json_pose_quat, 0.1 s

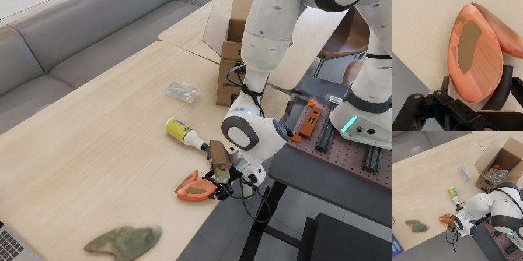R 342 422 30, 44 34 -83, 60 -80 -1, 78. Camera 161 834 848, 33 -57 -75, -86 -51 1
{"arm": {"position": [0.342, 0.422, 0.030], "rotation": [0.094, -0.908, -0.304, -0.272], "gripper": 0.078}}

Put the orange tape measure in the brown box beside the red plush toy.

{"arm": {"position": [0.369, 0.420, 0.098], "rotation": [0.078, -0.936, -0.231, -0.253], "gripper": 0.038}}
